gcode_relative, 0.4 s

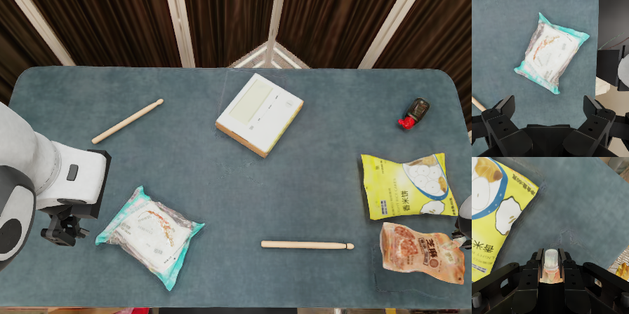R 338 -541 112, 0 0 -100, -79 -62 0, 18. L 327 247 299, -1 0 -100, -100 1 1, 85. Camera 212 -16 858, 37 1 -93, 5 -100 1

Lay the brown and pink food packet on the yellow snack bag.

T1 G91 G1 X91.3 Y-13.4 Z3.6 A0.1 B-0.1 C-0.1 S0.0
T2 G91 G1 X7.4 Y-59.4 Z-66.4 A-0.2 B-0.5 C7.0 S84.9
